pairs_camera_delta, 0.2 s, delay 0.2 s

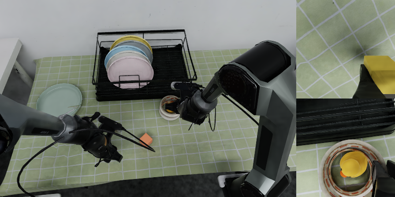R 133 26 755, 2 -5 100, 100 4 -1, 10. L -144 191 656, 2 50 87, 89 39 -25, 31. Camera 702, 1 -53 -85

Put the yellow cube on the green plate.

R: position x=+0 y=+7 z=+12 rotation rx=+0.1 ry=-0.3 rz=+0.4 grip=-10 | L: position x=-83 y=-70 z=+7 rotation rx=-1.1 ry=-12.4 rz=-17.9 grip=-31
